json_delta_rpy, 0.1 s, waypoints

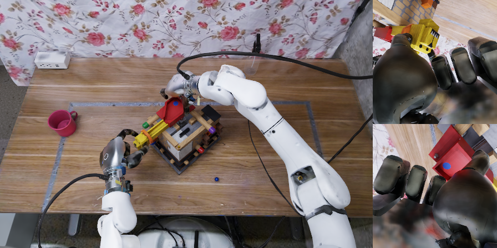R 642 26 227, 0 0 -100, -74 -67 0, 82, tips -8 -125 242, -10 -224 241, 9 -150 145, 31 -152 139, 49 -153 126. L 512 145 206, 63 -53 -57, 65 76 1, 34, tips -34 150 227, -34 196 225, -17 159 128, 3 163 122, 21 171 111. Camera 109 -12 1041, 49 1 -87, 2 -100 0

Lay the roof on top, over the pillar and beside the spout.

{"right": {"position": {"x": -0.4, "y": 2.2, "z": 14.5}, "rotation": {"roll": 0.1, "pitch": -0.2, "yaw": 0.1}, "grip": 0.89, "thumb": {"thumb_x": 0.0, "thumb_y": -0.1, "thumb_z": 0.0}, "index": {"index_x": 0.3, "index_y": 0.7, "index_z": 0.1}, "middle": {"middle_x": 0.1, "middle_y": 0.1, "middle_z": 0.1}}, "left": {"position": {"x": 0.2, "y": -0.1, "z": 0.1}, "grip": 0.00, "thumb": {"thumb_x": 0.0, "thumb_y": -0.1, "thumb_z": 0.0}}}
